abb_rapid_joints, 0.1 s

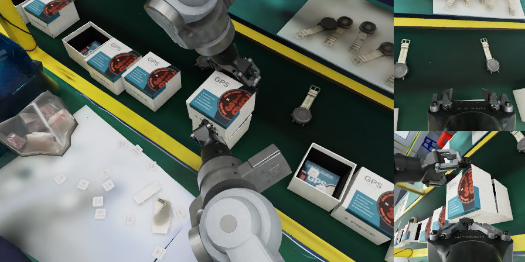R joints -30 55 -43 103 111 4 30, 505 75 106, 61 60 -52, 1 -66 -75, 0. L joints -17 -58 79 -77 -140 27 -36, 634 64 100, 37 -23 -90, -11 -97 21, 62. Camera 216 -123 646, 41 31 -86, 60 -80 0
T_ROB_R: MoveAbsJ [-30.3,55.3,-43.2,103.0,110.6,3.8,30.1], vmax, fine, tool0;
T_ROB_R: g_MoveTo 0.0;
T_ROB_L: MoveAbsJ [-17.3,-58.2,79.1,-76.5,-139.6,27.0,-36.1], vmax, fine, tool0;
T_ROB_L: g_MoveTo 61.5;

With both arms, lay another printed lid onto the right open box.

T_ROB_R: MoveAbsJ [-30.5,55.7,-43.3,102.0,109.6,4.6,28.9], vmax, fine, tool0;
T_ROB_L: MoveAbsJ [-16.3,-58.1,79.5,-76.8,-139.3,26.9,-35.5], vmax, fine, tool0;
T_ROB_L: g_MoveTo 61.9;
